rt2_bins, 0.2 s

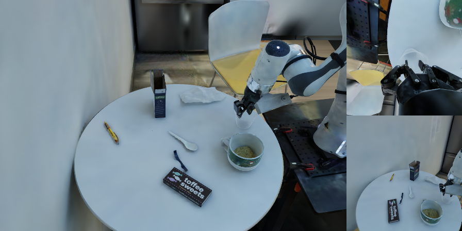R 400 -56 59, 6 -20 -98, 96 26 1, 42. Camera 847 787 922, -14 -71 -69, -98 18 1

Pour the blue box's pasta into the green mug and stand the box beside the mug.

0 132 128 147 126 127 127 132
